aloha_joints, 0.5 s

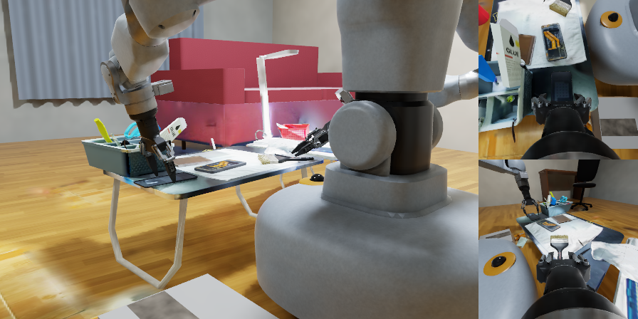R joints -88 55 25 108 8 -15 -40, 373 -124 30, 48 67 -56, 81 -58 0, 47. L joints 29 -29 23 -84 2 11 71, 434 324 8, 0 -29 -96, -100 2 -1, 91. Camera -443 828 259, 74 -64 -20, -66 -76 0
[0.499, -0.512, 0.396, -1.458, 0.030, 0.184, 1.235, 0.89, -1.538, 0.953, 0.433, 1.879, 0.138, -0.261, -0.706, 0.46]

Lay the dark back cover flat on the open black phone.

[0.465, -0.504, 0.457, -1.459, 0.001, 0.191, 1.210, 0.88, -1.538, 0.953, 0.433, 1.879, 0.138, -0.261, -0.706, 0.45]
